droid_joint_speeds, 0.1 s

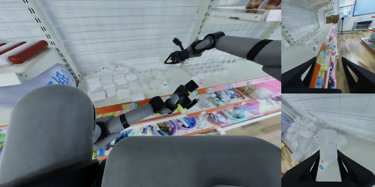R joints -70 44 -57 -76 75 38 -31, 634 -129 147, 42 66 -63, 67 -69 -28, 48. L joints -15 18 -62 -120 10 23 -3, 402 -238 67, 37 -91 -17, -93 -36 -13, 74. Torso joints 708. Base. Camera 64 62 434, 69 -1 -72, -1 -100 1

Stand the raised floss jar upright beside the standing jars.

[0.16, 0.41, 0.05, -0.08, -0.05, -0.49, -0.29, 0.67, 0.00, 0.00, 0.37, 0.00, 0.40, 0.07, -0.20, 0.16, 0.000, 0.000, 0.000, 0.00]
